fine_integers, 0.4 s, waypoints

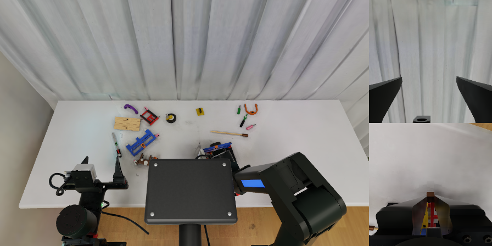R 277 -121 32, 33 9 -94, -27 96 -1, 13. L 246 254 273, 100 3 -7, -3 100 0, 84. Camera 21 13 852, 52 1 -85, 2 -100 0
27745,-12085,3157,-3782,27713,581,1279,24587,25409,27290,-243,16422,230,8440

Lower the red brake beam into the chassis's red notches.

28880,-11722,3310,-3964,27699,629,0,24587,25409,27288,-242,16424,231,8440
